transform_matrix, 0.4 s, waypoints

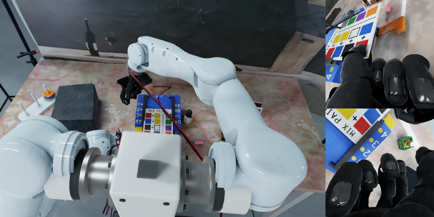R 419 140 190, -79 9 -61, -61 -23 75, 23, tips -28 -125 201, -5 -157 188, -7 -127 124, 12 -123 117, 18 -112 91. L 336 54 96, 74 -68 1, -1 -3 -100, 1, tips 4 140 203, 13 139 187, 4 121 123, 13 120 110, 28 119 94. Camera -191 -32 915, 64 2 -77, 7 -100 3
right matrix: 0.070 -0.614 -0.786 0.419 -0.968 -0.231 0.095 0.140 -0.240 0.755 -0.611 0.190; gripper: 0.023; thumb: -0.028 -0.125 0.201; index: -0.005 -0.157 0.188; middle: -0.007 -0.127 0.124; ring: 0.012 -0.123 0.117; little: 0.018 -0.112 0.091
left matrix: -0.676 -0.010 0.737 0.336 -0.736 -0.033 -0.676 0.054 0.031 -0.999 0.015 0.096; gripper: 0.001; thumb: 0.004 0.140 0.203; index: 0.013 0.139 0.187; middle: 0.004 0.121 0.123; ring: 0.013 0.120 0.110; little: 0.028 0.119 0.094

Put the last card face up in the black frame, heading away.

right matrix: 0.070 -0.614 -0.786 0.419 -0.969 -0.230 0.094 0.139 -0.239 0.755 -0.611 0.190; gripper: 0.026
left matrix: -0.675 -0.009 0.738 0.336 -0.738 -0.032 -0.675 0.054 0.030 -0.999 0.015 0.096; gripper: 0.020; thumb: 0.003 0.138 0.204; index: 0.012 0.141 0.189
